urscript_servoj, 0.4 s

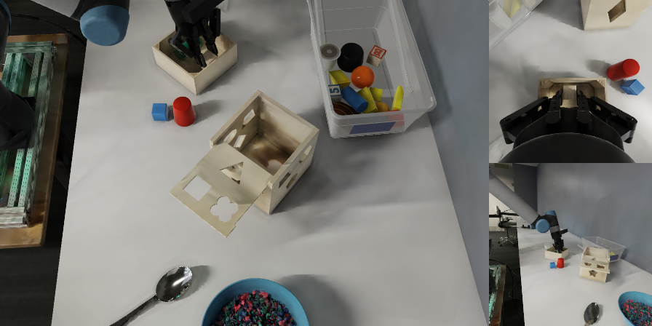R joints -181 -85 125 -144 -104 44, 495 67 47, 23 -25 -94, -73 -68 0, 26. Camera 542 -604 841, 2 45 -89, 100 -6 -1
servoj([-3.1554, -1.4801, 2.1806, -2.5160, -1.8168, 0.7720])
rq_move(177)

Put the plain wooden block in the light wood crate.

servoj([-3.1528, -1.4805, 2.1776, -2.5104, -1.8183, 0.7762])
rq_move(135)
